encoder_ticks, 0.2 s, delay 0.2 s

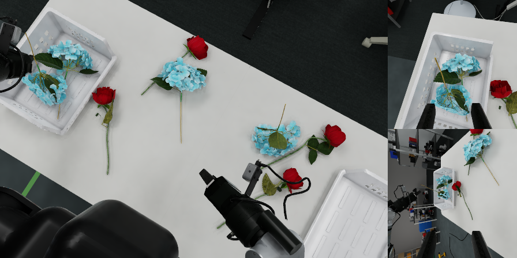R joints -13 -40 -2 -136 -79 66 -46, 294 -79 348, 31 81 -49, 3 -53 -85, 46. L joints 24 73 33 -107 66 49 73, 323 564 300, 54 18 -82, 22 -97 -7, 46. Camera 231 -73 1244, 17 10 -98, 51 -86 0
1895,1589,2029,505,1151,2805,1524,46,2321,2883,2418,834,2800,2601,2875,46

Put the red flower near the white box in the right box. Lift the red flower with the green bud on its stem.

1895,1589,2029,505,1151,2805,1524,46,2234,2785,2260,832,2646,2654,2738,46
